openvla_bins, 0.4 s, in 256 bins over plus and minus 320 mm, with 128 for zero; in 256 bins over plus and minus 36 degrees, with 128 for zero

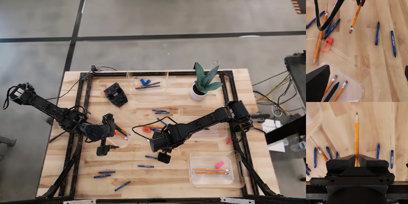R 65 227 958, -15 38 91, -32 85 -41, 7. L -164 169 868, 70 35 63, -5 89 -44, 79. Camera 1033, -2 -42 -91

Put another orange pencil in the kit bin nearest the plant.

155 112 112 119 109 105 0 128 128 128 128 128 128 254
